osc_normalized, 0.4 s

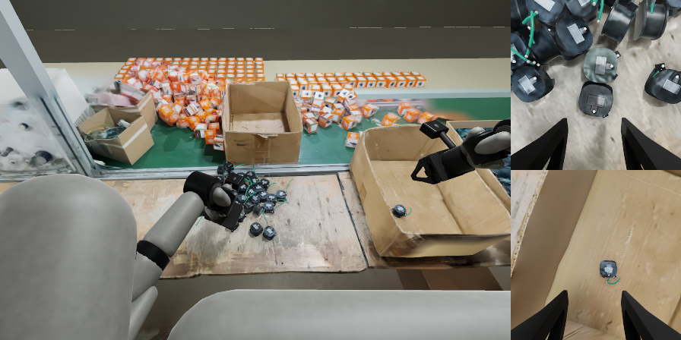R 518 -378 213, 42 16 -90, 35 -94 0, 44. L 479 141 60, 31 -14 -94, -42 -91 0, 44. Base. Camera 63 61 696, 70 0 -72, 0 -100 0

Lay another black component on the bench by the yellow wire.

[0.000, 0.000, 0.000, 0.000, 0.000, 0.000, 0.00, 0.044, -0.017, -0.175, 0.001, 0.000, 0.008, 0.00, 0.000, 0.000, 0.000]
